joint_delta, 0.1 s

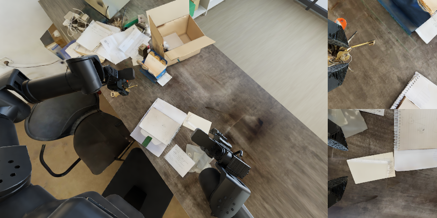R joints -34 -45 53 -135 50 73 86, 420 -151 159, 35 19 -92, 94 -10 34, 50. L joints -42 70 -49 -115 25 69 -39, 438 373 85, 23 -8 -97, -79 -60 -14, 31. Camera 251 -11 813, 26 17 -95, 53 -85 0

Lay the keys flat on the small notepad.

R500500500500500500500499 L495503474458479481483471
